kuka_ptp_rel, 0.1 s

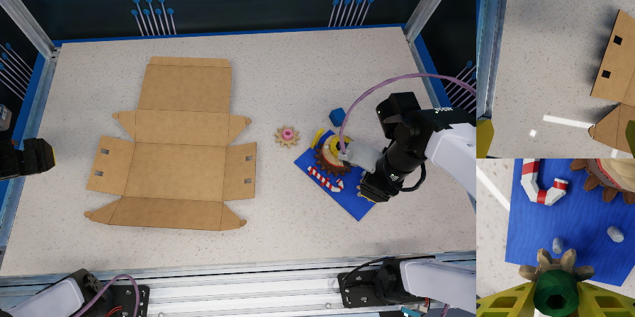R joints 0 78 51 -65 0 -52, 204 -299 72, -4 0 -100, 81 -59 -3, 28. L joints 31 73 71 -69 5 16, 246 416 191, 34 7 -94, 18 -98 -1, 93. Camera -1 6 696, 42 -1 -91, -5 -100 -1

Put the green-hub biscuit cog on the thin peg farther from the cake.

R: PTP_REL {A1 -0.06, A2 0.10, A3 -0.15, A4 0.27, A5 -0.05, A6 0.00}
R: GRIP(22.7)
L: GRIP(93.0)
